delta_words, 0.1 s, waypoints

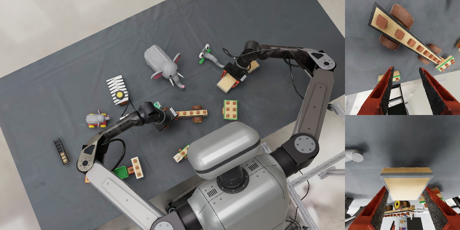R 270 1234 429, -22 94 -25, 74 0 -67, 63. L -5 1173 211, 38 93 2, 74 -32 59, 50. Camera 1281, 0 98 21, 100 0 0

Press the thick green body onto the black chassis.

R tipaway 0 close 12 L right 11 up 2 near 23 tipaway 7 cw 16 tipleft 4 open 1
